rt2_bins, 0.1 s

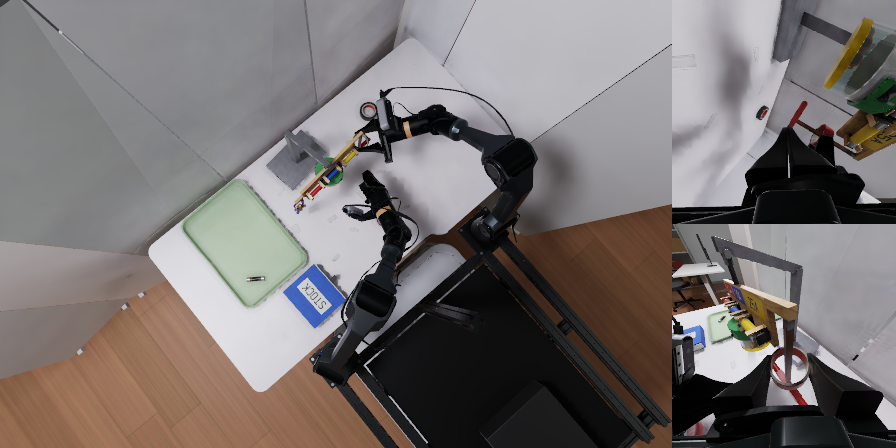R 431 -165 193, 48 79 -38, 85 -53 -1, 44. L 353 -128 128, 90 -30 -31, 41 37 83, 0. Camera 179 144 1284, 10 -9 -99, -65 -76 0

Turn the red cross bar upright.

0 128 128 128 128 128 128 255 128 130 128 126 127 132 255
